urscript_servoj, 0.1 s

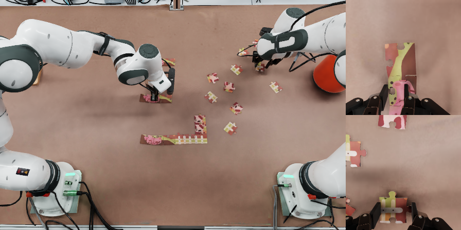R joints 16 27 -6 -122 7 148 14, 565 -428 33, 0 0 -100, -15 -99 0, 54. L joints -10 39 -37 -117 36 141 24, 403 109 13, -3 0 -100, -100 5 3, 30. Camera -87 6 1038, 35 2 -94, 1 -100 -2
servoj([0.2760, 0.4710, -0.1040, -2.1230, 0.1216, 2.5843, 0.2387]) # right
rq_move(99) # right
servoj([-0.1664, 0.6748, -0.6437, -2.0381, 0.6219, 2.4637, 0.4148]) # left
rq_move(169) # left

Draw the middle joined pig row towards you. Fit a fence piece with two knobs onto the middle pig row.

rq_move(132) # right
servoj([-0.1627, 0.6463, -0.6591, -2.0883, 0.6192, 2.4804, 0.3913]) # left
